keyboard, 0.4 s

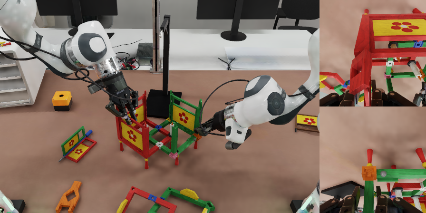R 161 707 826, -52 70 49, -68 0 -73, 28. L -95 617 769, 37 87 -33, 68 0 74, 19. Camera 817, 0 59 81, 100 -1 0

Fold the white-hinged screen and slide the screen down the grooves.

R> d18 r27 s19 x1 L> a15 r34 w12
